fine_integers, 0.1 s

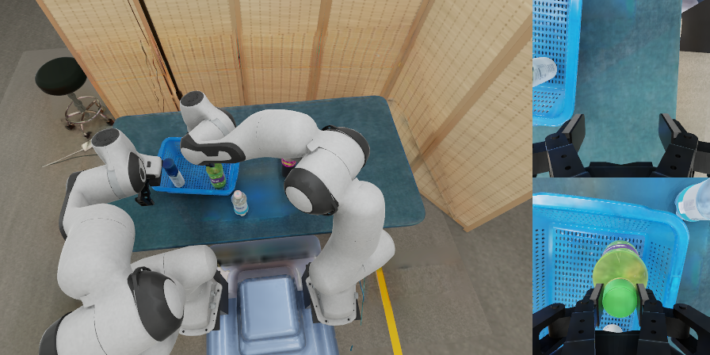R 436 172 210, -1 1 -100, -100 0 1, 28. L 294 373 241, 0 1 -100, -100 -1 0, 64. Camera -174 -16 1162, 48 -2 -88, -6 -100 -2
43636,17186,21003,22170,-22256,-207,2819,29446,37306,24088,-22351,22051,87,6371

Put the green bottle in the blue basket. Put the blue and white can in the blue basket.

43608,17159,20744,21998,-22447,-29,6008,29447,37305,24086,-22350,22052,88,6388
